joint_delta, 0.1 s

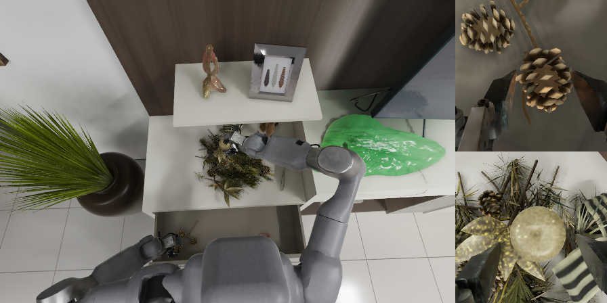R joints 49 68 -107 88 97 -18 0, 615 19 101, 42 41 -81, 86 -45 22, 73. L joints 86 -15 5 -115 -13 29 18, 150 298 -162, 8 -21 -97, -93 -37 1, 51. Camera 64 25 1258, 40 -1 -91, -3 -100 -1

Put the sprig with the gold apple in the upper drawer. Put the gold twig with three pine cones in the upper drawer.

R465528502456499509497501 L500500500500500500500501
